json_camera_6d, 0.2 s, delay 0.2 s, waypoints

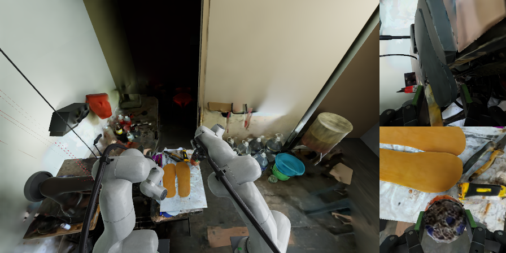R 44 244 1231, -49 72 49, -30 -67 67, 59. L -435 427 1189, -80 -2 60, 40 72 56, 56. Camera 1160, -1 -71 -71
{"right": {"position": [0.044, 0.244, 1.231], "rotation": [-0.816, -0.184, -0.548, -0.302, -0.673, 0.675], "gripper": 0.059}, "left": {"position": [-0.435, 0.427, 1.189], "rotation": [0.439, -0.693, 0.572, 0.403, 0.720, 0.565], "gripper": 0.056}}

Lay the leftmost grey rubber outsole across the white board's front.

{"right": {"position": [0.044, 0.244, 1.232], "rotation": [-0.813, -0.184, -0.553, -0.306, -0.673, 0.674], "gripper": 0.020}, "left": {"position": [-0.444, 0.434, 1.203], "rotation": [0.435, -0.692, 0.576, 0.392, 0.722, 0.571], "gripper": 0.056}}
